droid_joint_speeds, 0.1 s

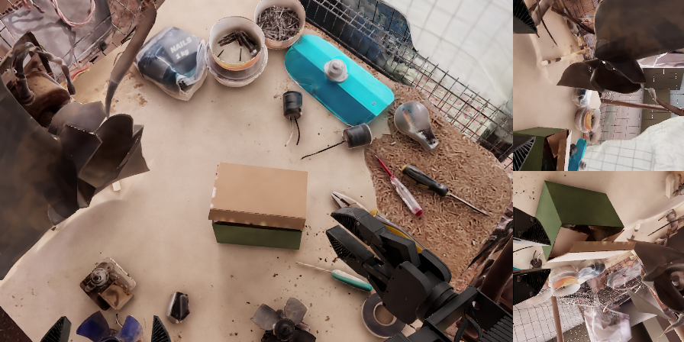R joints 17 -66 44 -148 28 38 -10, 334 -92 153, 79 49 -36, 51 -22 83, 29. L joints 71 9 6 -147 7 -3 -5, 268 216 181, 95 -15 -25, -16 -99 1, 108. Camera 168 54 831, 36 -6 -93, -16 -99 0

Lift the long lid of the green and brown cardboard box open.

[-0.11, 0.02, 0.15, 0.02, 0.26, 0.02, 0.20, 0.74, 0.00, 0.00, 0.00, 0.00, 0.00, 0.00, 0.00, 0.00]
